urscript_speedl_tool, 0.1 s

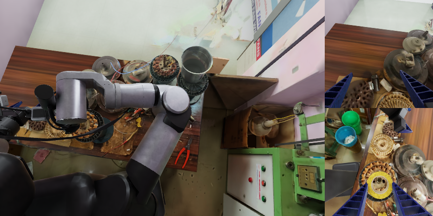R -356 643 119, -53 85 -6, -12 -1 99, 49. L -606 744 221, -4 60 80, 100 -2 6, 103. Camera 949, 0 97 25, 100 0 0

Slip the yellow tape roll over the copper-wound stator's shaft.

speedl(in_tool([-0.065, 0.003, 0.127, 0.00, 0.00, 0.00]), a=5) # right
rq_move(160) # right
speedl(in_tool([0.000, 0.000, 0.000, 0.00, 0.00, 0.00]), a=5) # left
rq_move(0) # left
